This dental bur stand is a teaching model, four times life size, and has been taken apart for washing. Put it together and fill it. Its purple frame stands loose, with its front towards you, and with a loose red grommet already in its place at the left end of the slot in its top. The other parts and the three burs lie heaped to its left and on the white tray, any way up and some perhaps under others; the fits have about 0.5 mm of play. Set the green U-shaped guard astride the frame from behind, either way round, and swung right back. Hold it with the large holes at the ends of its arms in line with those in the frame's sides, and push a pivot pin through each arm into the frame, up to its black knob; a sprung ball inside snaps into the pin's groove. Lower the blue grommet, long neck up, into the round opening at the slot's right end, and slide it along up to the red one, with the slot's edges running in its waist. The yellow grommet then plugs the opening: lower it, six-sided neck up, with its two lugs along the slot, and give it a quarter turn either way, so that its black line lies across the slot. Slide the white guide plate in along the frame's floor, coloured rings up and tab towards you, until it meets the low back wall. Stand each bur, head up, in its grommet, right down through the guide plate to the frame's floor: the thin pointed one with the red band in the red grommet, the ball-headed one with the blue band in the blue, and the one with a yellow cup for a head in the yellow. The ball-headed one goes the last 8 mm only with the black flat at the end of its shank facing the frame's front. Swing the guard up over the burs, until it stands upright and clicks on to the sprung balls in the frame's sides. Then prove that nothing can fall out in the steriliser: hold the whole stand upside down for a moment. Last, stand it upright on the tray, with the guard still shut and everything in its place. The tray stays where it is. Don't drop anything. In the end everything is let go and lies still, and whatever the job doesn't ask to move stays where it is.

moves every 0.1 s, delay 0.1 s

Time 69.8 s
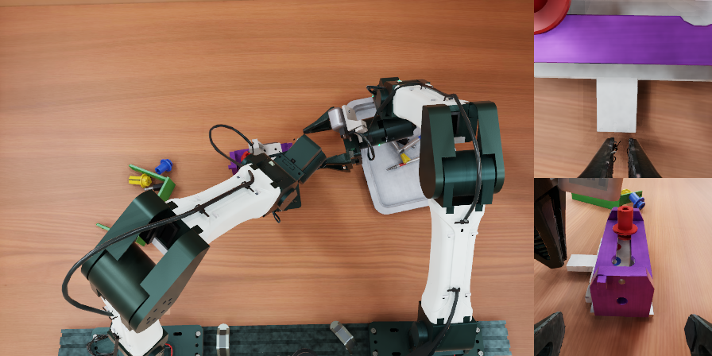C571 R515713338405526484483499599071 L496721316496597525599501515006

hold
R492501499 L499503500
R485502498501501500500 L497506499
R486501495 L496506498
R487496489492502499500 L494506495
R489490493494502499500 L495505496
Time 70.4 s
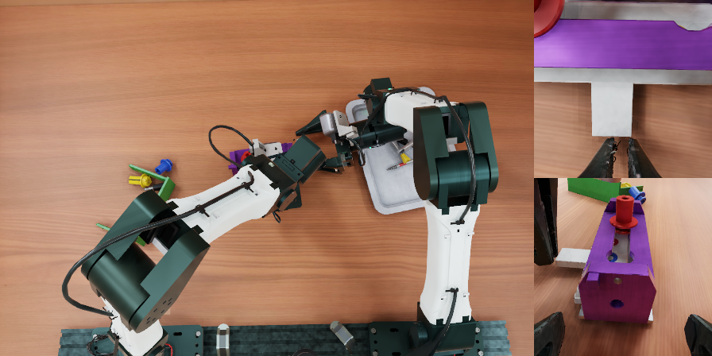C571 R511717338405526484482495598071 L496721317497597526599499515006

R489487495495502499500 L496504497
R491486495496502500500 L496504497
R492486495497502500500 L496503497
R493487495497502500500 L497503498
